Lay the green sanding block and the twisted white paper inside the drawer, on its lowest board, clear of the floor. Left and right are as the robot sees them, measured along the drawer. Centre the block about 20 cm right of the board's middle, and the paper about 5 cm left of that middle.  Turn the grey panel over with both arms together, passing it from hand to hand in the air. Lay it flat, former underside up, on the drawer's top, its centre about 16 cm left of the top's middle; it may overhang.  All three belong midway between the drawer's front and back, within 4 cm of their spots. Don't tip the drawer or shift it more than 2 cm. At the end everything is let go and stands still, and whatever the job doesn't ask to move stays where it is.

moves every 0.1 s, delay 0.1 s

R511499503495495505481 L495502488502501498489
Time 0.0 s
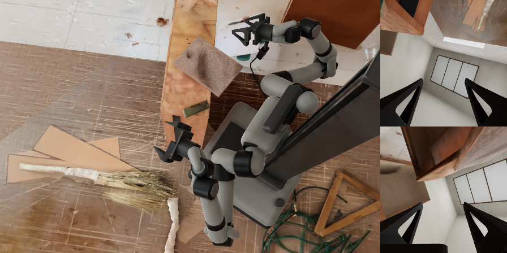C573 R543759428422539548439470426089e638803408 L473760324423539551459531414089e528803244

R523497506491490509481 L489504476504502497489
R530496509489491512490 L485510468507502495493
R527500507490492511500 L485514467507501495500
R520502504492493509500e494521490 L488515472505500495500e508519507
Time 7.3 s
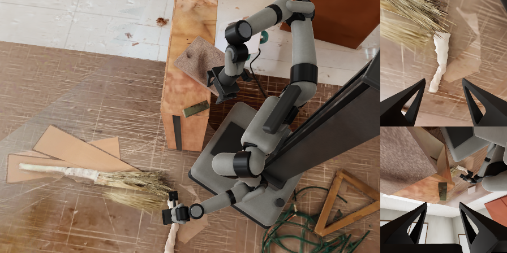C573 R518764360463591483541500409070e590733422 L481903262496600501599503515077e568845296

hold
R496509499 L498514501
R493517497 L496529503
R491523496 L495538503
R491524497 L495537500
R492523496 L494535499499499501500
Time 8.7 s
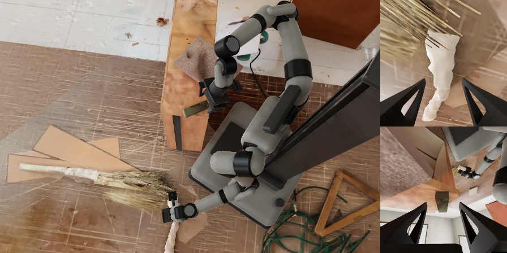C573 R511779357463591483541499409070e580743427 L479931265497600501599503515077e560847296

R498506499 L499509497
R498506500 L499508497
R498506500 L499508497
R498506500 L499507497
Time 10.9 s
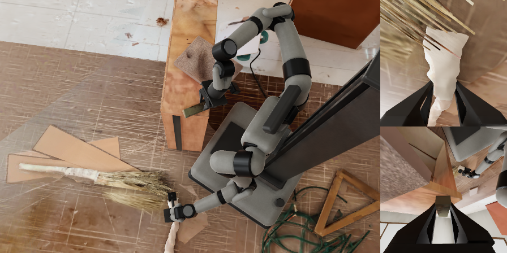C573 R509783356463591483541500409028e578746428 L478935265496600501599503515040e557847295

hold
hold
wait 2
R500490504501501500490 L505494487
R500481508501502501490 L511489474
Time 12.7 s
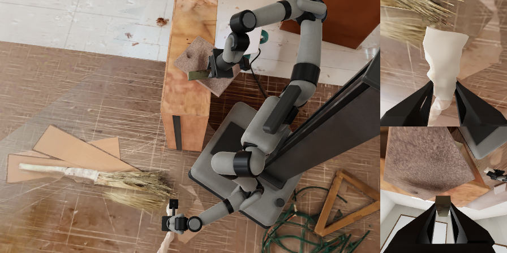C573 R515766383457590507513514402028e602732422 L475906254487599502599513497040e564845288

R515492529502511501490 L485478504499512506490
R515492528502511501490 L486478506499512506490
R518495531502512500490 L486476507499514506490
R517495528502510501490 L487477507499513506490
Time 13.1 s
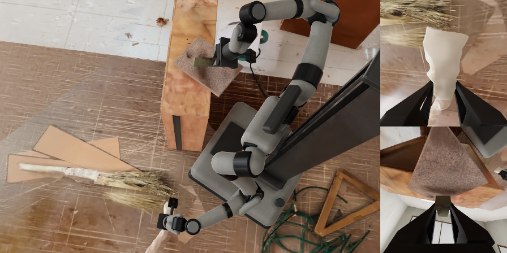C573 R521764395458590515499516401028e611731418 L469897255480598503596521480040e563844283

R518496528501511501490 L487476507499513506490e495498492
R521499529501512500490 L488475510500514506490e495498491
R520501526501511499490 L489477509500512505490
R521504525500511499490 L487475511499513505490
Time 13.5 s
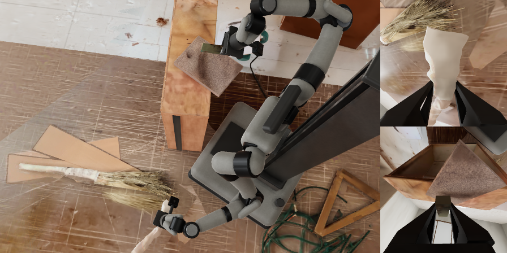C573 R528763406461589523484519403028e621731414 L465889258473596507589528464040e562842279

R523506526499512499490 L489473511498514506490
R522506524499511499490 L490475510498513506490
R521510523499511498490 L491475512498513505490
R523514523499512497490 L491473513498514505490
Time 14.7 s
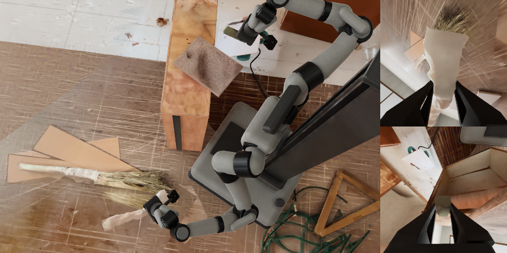C573 R550781430484594529448517416028e635733405 L454859272458589520552541425040e554836264

R506529515498508496490 L497474518497514505490
R506529513497507496490 L497476517498513505490
R503529511497505497490 L497475518497513505490
R501532512498505497490 L496472519497514505490
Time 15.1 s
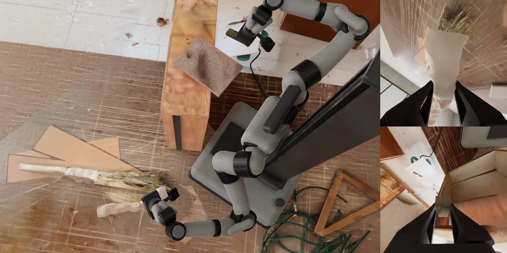C573 R552791435491596527442517420028e634734407 L452850277456587523537541416040e551831258

R500529511498505497490 L496474519497513505490
R497530509497503498490 L497473520497514506490
R495532510497503498490 L498471521497515506490
R496531508498503498490 L498473520497513505490
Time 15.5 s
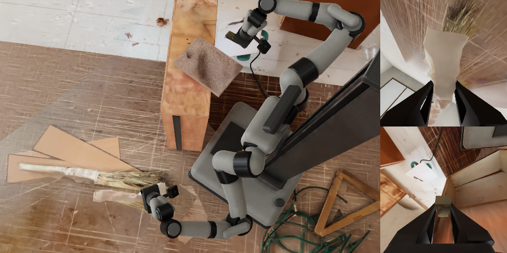C573 R552803439497597524438517423028e631736410 L451840284455585529519540410040e546827254

R493530506498502498490 L498473521497513505490
R492532507 L500471522497514506490e484481486
R492531506498501499490 L499472521497513506490e484481487
R492531504 L502474524497513505490
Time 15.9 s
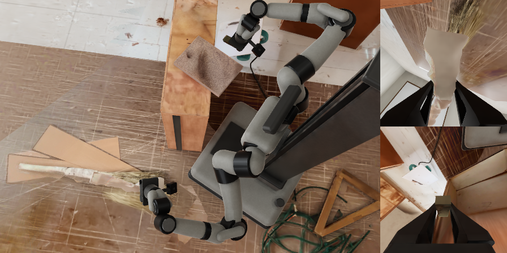C573 R551816442500598522437517424028e626739416 L449828291453582533500538407039e539821250

R490531506498501500490 L504475524496514504490
R490531505 L503472524497514505490
R490531504498501501490 L502471524497513505490
R489530504 L504471524497513505490
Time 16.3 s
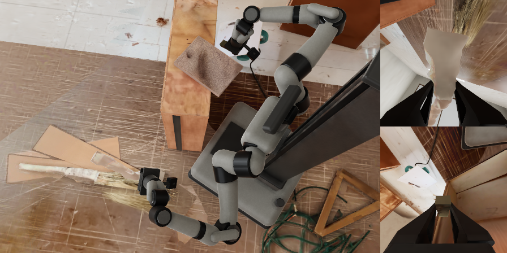C573 R548827444502598520436516425028e622744422 L450819300455581538482534408039e532815246

R490531504498501501490 L504470524496513506490
R489531503 L505471524496512505490
R488530502498500502490 L506471524496512505490
R487529502 L507471524496512505490
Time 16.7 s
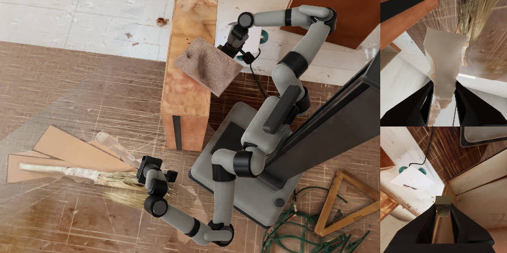C573 R544840445501598517436514425028e617750426 L452808310456579543465529411039e525807245

R491519503 L504481515497508504490e487479497
R490519502499500502490 L505481515497507503490e488478498
R488522504499500503490 L509480520497509502490
R487529504499501503490 L511476525496511503490
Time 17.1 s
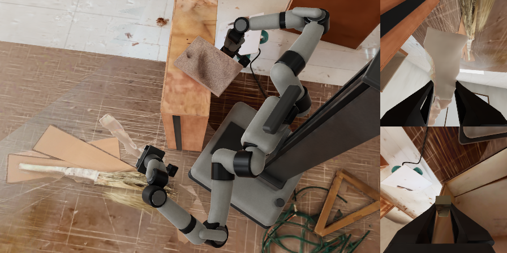C573 R541848446500599516436512424028e614756429 L454798317457578545453523415039e519799244

R491521500 L506481516497507503490
R490519500499500503490 L507480516497506503490
R488522503499500504490 L510478519496507503490
R486527505499500504490 L514473524496509505490
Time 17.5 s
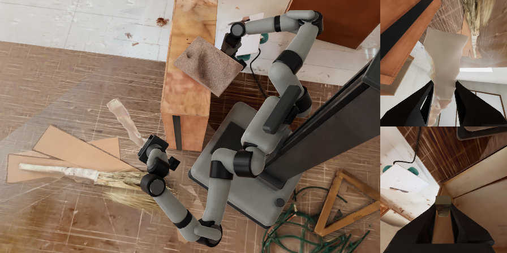C573 R538857446498599514435509424028e611762432 L458791325459579546443518420039e513792245

R491521500 L509481516497506503490
R489520499499500503490e496522504 L510482516497505502490
R486523502500501504490e496525504 L513479519496506503490
R487529501500501504490 L517474524496508504490
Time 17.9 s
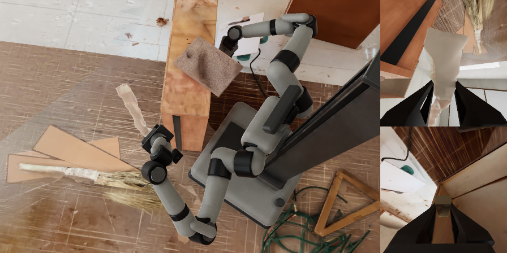C573 R534866448494599514435507424028e609770433 L462783332461579547435512425039e508784247

R494524494 L511482516497505503490
R491520500499500503490 L512484515497504502490
R487522504500500504490 L516481518496504502490
R483526504500501505490 L521476523495506504490
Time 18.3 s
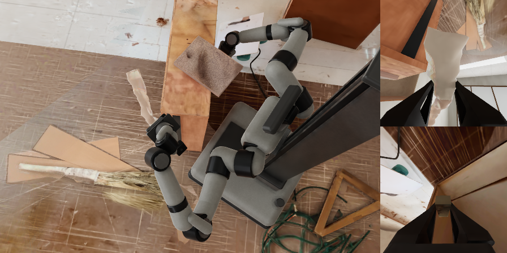C573 R531875447492599513435504424028e606778434 L468776340462580546428506430039e504775250

R490520498499500504490 L514483515496504503490
R489520498500500504490 L515485514496503503490
R486522504501500505490 L519483517495503503490
R482526505501501506490e494532496 L524479522494504504490
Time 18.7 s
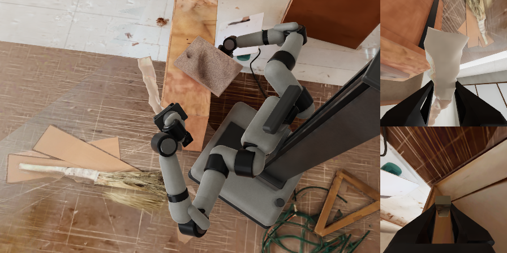C573 R528884447488598513435502424028e604786434 L474769346461581544424500435039e501765254

R490520499499500504490e498524496 L517486515496503503490
R492522497499500503490 L517488514496502503490
R490525501501500504490 L522487518495502502490
R485527503501500505490 L527483522494503504490
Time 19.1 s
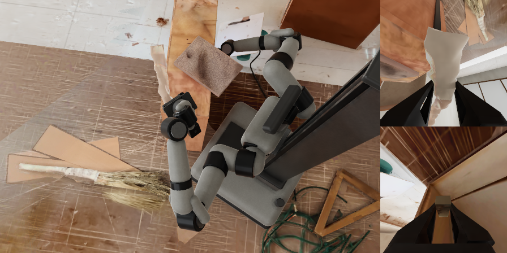C573 R523893449483598514435499424028e602795432 L482764353460582541422493438039e500755259

R489518500500500504490 L518488514496502503490
R489517503501500504490 L519491514496501503490e509469510
R486520507503500505490 L524491518495500503490e513463513
R483526508503500506490 L533488522494502505490
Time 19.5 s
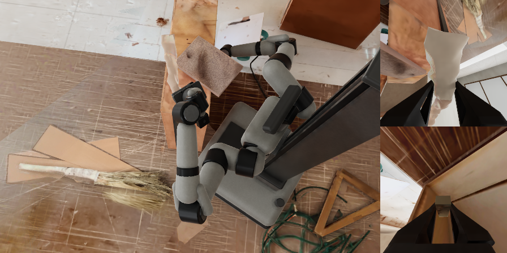C573 R520901450479597515435498424028e599802430 L489759360458583536421486440039e502743264

R489519501501499504490e494522490 L523493514496502503490
R489517503502499504490e493521490 L521497515497501502490
R488521508503499504490 L526496519497501502490
R485526508504499505490 L533496523495502503490e525463522
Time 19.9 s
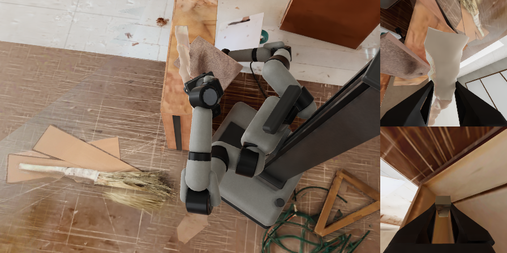C573 R516910453474595519436498423028e595810426 L499757366454583532421479443039e507731270

R488517504502499504490 L522497515497501502490e521473515
R489515503502499503490 L522499515497501503490
R489518510504499503490 L527503518497502502490
R489520511504499504490 L531505520496502502490
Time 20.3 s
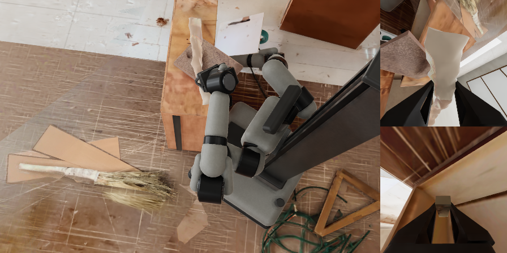C573 R513919455471593522438499422028e589816423 L509756373452582530421473446039e514721277

R489513505502498503490 L522502514
R491507501 L517503512498501501490
R493504503 L516504511
R494502505e486493502 L516504510499501500490
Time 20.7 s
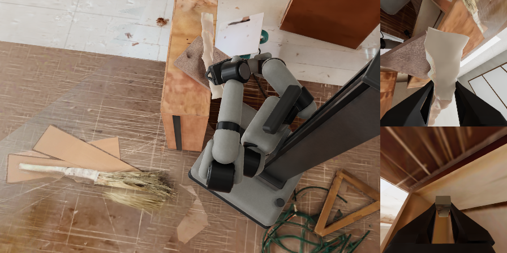C573 R512926456470592523439500421028e583820419 L517757379450582528420469448039e519715283

R495501504e486490503 L513503508499501500490
R494498503 L511503507
R491497504501500503490 L510502505
R494499502 L509502504499501499490
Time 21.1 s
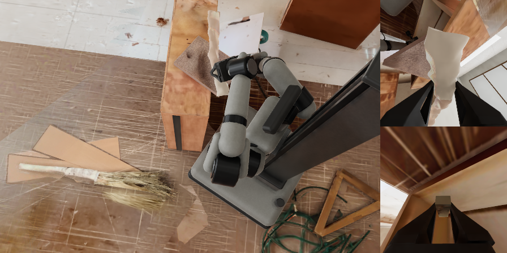C573 R512927456470592524439501421028e579818419 L521759382450582527420467450039e522713287

R497501501e490495500 L509501505
R497501502e488494500 L509502505
R495499503 L509502504
R491496504 L506501503
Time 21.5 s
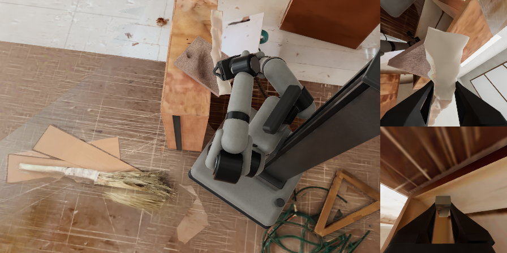C573 R513929456470592524439501421028e576817419 L523759383450582527419467451039e523712289

R493496502 L504500502
R496496503 L503499501
R497497503 L503499501
R496497503 L503500501
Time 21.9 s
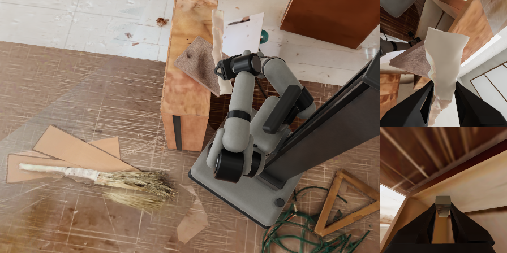C573 R512929456469592524439500421028e575817419 L524759384450582527419467451039e524711289

R497497502
R499498503
R499499501
R499499501
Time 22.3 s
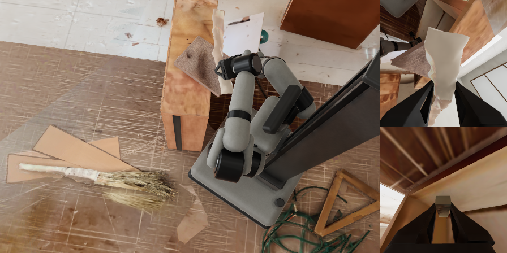C573 R511928456468592524439500421028e575817419 L525760384450582527419468451039e524711289

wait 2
R500501500
R500503500
R500504500
R500506498
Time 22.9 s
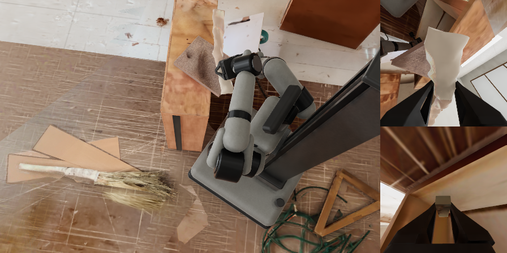C573 R511928457468591525439500421028e574817418 L525760384450583527419468451039e524711289

R499506497e485497495
R500506496e484496495
R498504497
R497504496
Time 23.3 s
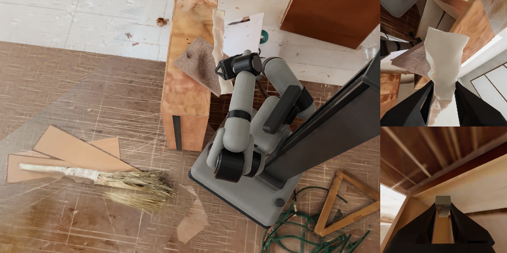C573 R511930458468591525439501421028e570816417 L525760384451583527419468451039e524711289

R500500500
R500500500
hold
hold
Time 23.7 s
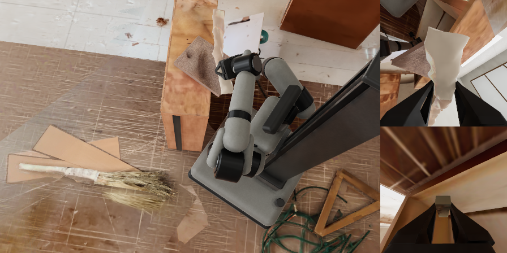C573 R511930458468591525439500421028e569816417 L525759384451583527419468451039e524711289

hold
hold
R501501498500500500525
R500501499500500500525
R500501499500500500523
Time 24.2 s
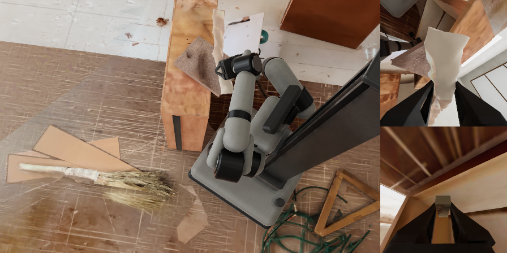C573 R511930458468591525439500421038e569816417 L525760384451583527419468451039e524711289

R501501500500500500505
hold
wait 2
R499490501
R499481503501500501500
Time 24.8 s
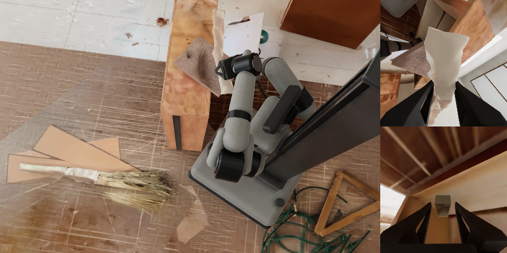C573 R511930457467591524440499420051e570815417 L525759384451583527419468451039e524711289

R507471501500502500500
R517467499498504499500
R525470490491506497500
R527474486487508495500
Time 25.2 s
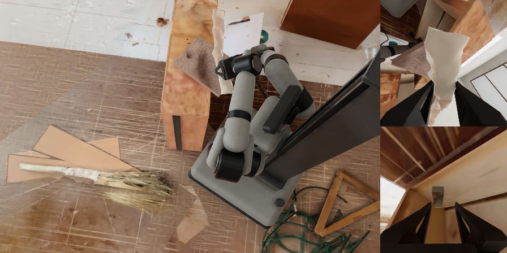C573 R512920452467592520438495422051e581808425 L525759384451583527419468451039e524711289

R524466486485508495500
R520458485485509496500
R518448493487509497500
R519444499489509496500e531462511
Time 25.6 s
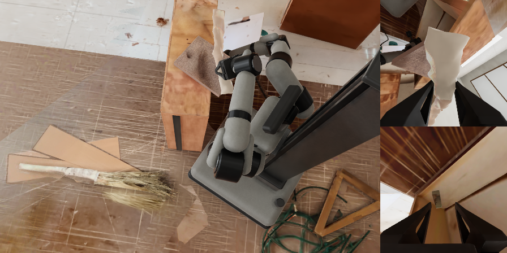C573 R519906444473596502429482432051e591796431 L525759384451583527419468451039e524711289

R519442504492509496500e531461508
R520444505493508497500
R525447504494507496500
R524445507495508496500
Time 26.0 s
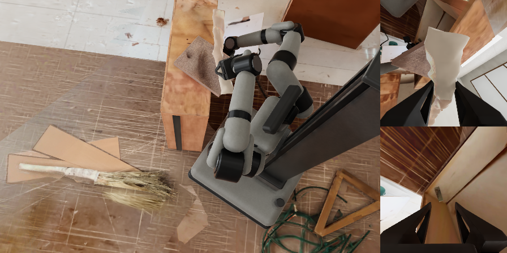C573 R526884443476597492421476443051e601780434 L525759384451583527419468451039e524711289

R522442508496509497500
R523443508497508498500
R525444506497508498500e529461488
R524444505497509498500e529462485
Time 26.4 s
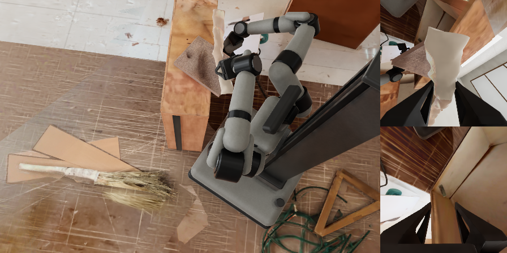C573 R533862445478597489415475454051e611763431 L525759384451583527419468451039e524711289

R523445503498510499500
R526448499497509499500
R520444498498509501500
R515439501500510503500
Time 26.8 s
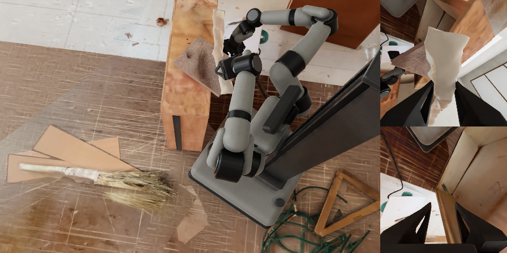C573 R541841444477596487410474466051e621749424 L525759384451583527419468451039e524711289

R514441497499509503500
R515442496499508503500
R511441496500508504500
R509440495501507504500
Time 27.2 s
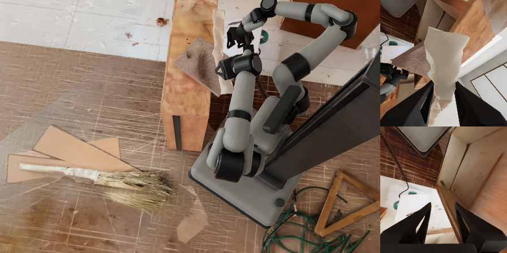C573 R546819443471595489407469478051e629737412 L525759384451583527419468451039e524711289

R507440493502506504500e515475465
R506440492503506505500e513476464
R507445490502505504500
R507450489501505503500
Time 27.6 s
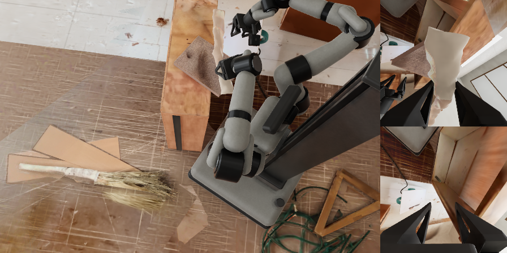C573 R547794441463593494408463485051e636729399 L525759384451583527419468451039e524711289

R497441486503502505500
R495442485503502506500
R492445482502500506500
R489446480501500506500
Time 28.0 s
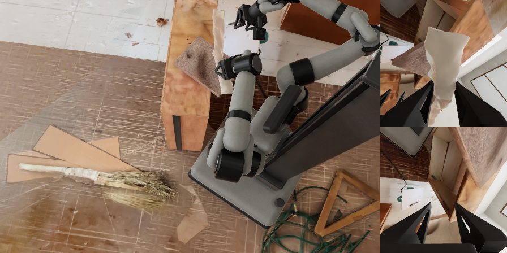C573 R546773436457590498411457487051e640726391 L525759384451583527419468451039e524711289

R485448477500499507500
R483451475499497508500e501496496
R479453472497495508500e498496501
R478456471496495508500
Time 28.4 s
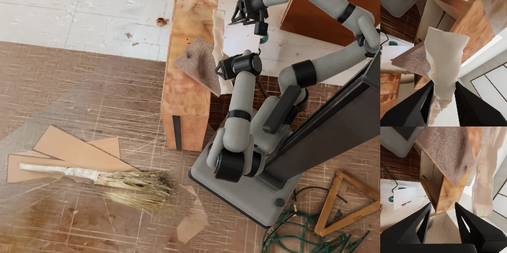C573 R540751427447585497416447485051e641726389 L525759384451583527419468451039e524711289

R479463472494495507500
R478461470494494508500
R487476481496496505500
R496492492499498502500
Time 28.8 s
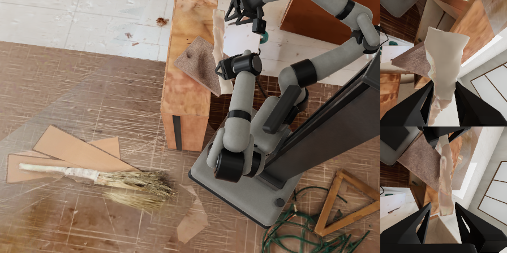C573 R531736416439579488423438484051e640726392 L525759384451583527419468451039e524711289

hold
hold
hold
R493512497499502499531
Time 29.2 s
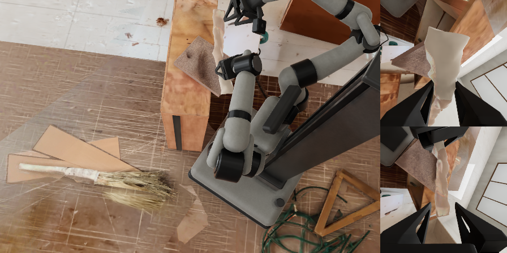C573 R531735415439578487424437483051e639726393 L525759384451583527419468451039e524711289

R487522495498504498531
R485526493498504497519
R492516498499503498500
R493512499
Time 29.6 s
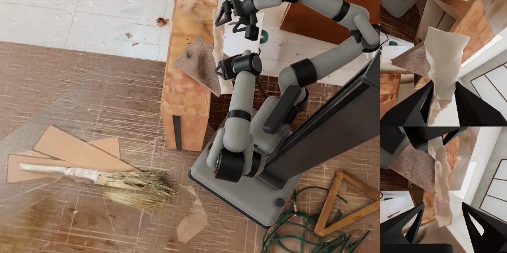C573 R527741413440579488422439488081e639726394 L525759384451583527419468451039e524711289

R492512499
R491514498
R492511498
R493509498
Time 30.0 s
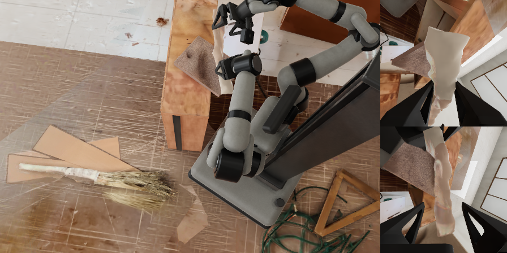C573 R524746413440579489422439489081e638726395 L525759384451583527419468451039e524711289

R494508498
R495507498500500500500
R495507498
R495507499
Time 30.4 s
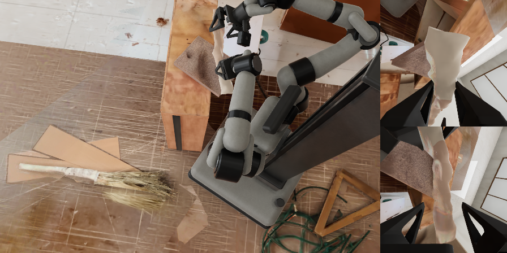C573 R522748412440579489422439489081e637726396 L525759384451583527419468451039e524711289

R496506499
R498503499
R499501499e500504505
Re500504505
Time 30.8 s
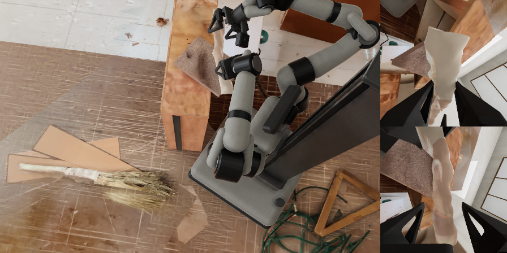C573 R521750412440579489422439490081e637726397 L525759384451583527419468451039e524711289

hold
R500497500
hold
hold
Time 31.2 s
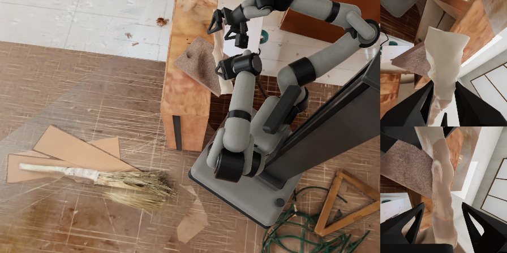C573 R521750412440579488422439489081e637727398 L525759384451583527419468451039e524711289

R500500500499501500460
R500501500500501499460
R500501500500500499460
R500501499500499500460
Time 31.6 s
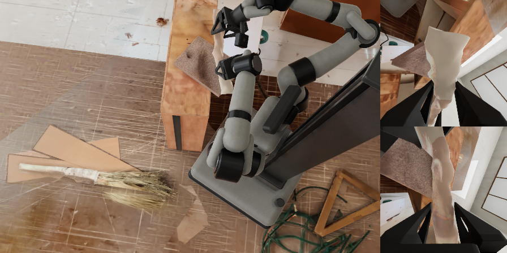C573 R521750412440579489421439490041e637727398 L525759384451583527419468451039e524711289

R499500499500500500467
R500500499500500500467
R500500499500500500468
hold
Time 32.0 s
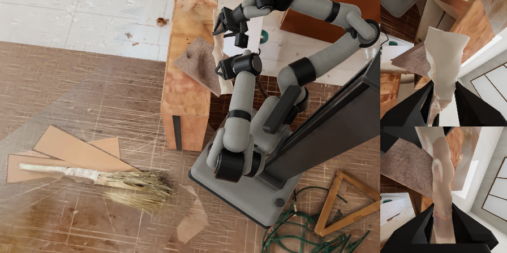C573 R521750412440579489421439490034e637727398 L525759384451583527419468451039e524711289

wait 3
L500500500500500501526
L500500500500500501526
L500500500500500501524
L499500500500500500506
hold
